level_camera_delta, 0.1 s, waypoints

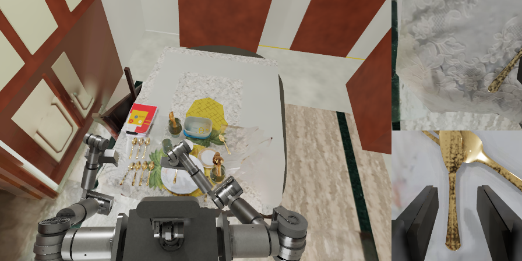R -76 1239 558, 3 97 25, 99 0 -13, 25. L -464 1218 559, 2 100 1, 100 -2 -3, 80. Camera 1316, 2 83 55, 100 -3 0

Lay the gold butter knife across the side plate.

R495502500500500500501 L498502498500500500500
